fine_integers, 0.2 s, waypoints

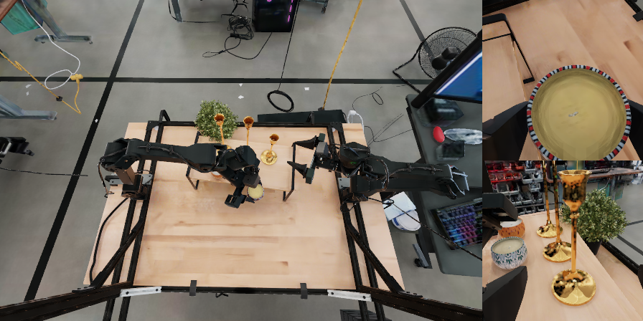R 88 -174 252, 37 90 -23, 92 -38 -1, 79. L -44 -37 206, -28 -62 -73, -91 41 0, 62. Camera -252 7 928, 42 1 -91, 2 -100 0
8808,-17367,25209,-16988,-11293,-13318,7922,-4447,-3692,20571,13340,-20642,5219,6229

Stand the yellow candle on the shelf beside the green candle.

8806,-17367,25212,-17000,-11306,-13301,7955,-4250,-3914,20484,13650,-20540,5249,2073
